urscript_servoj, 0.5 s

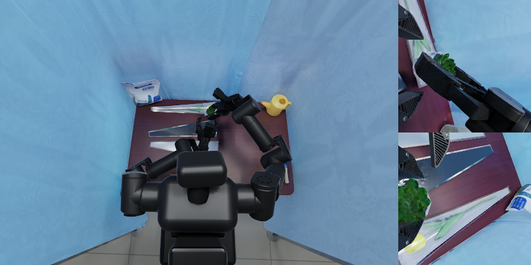R joints -40 -29 39 -98 -6 61 63, 502 -50 128, 8 62 -78, 93 -33 -16, 61. L joints -17 19 -59 -116 41 36 62, 453 -44 135, 89 -13 -43, -21 -97 -13, 79. Camera -21 -2 1287, 32 1 -95, 3 -100 0
servoj([-0.6946, -0.5139, 0.6730, -1.7078, -0.0975, 1.0688, 1.0966]) # right
rq_move(111) # right
servoj([-0.2992, 0.3345, -1.0219, -2.0223, 0.7117, 0.6330, 1.0763]) # left
rq_move(68) # left

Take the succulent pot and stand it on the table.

servoj([-0.3992, -0.7280, 0.4109, -2.0557, -0.1071, 1.2620, 0.9459]) # right
rq_move(156) # right
servoj([-0.6391, 0.3787, -0.9402, -1.9999, 1.0134, 1.2853, 0.9843]) # left
rq_move(69) # left
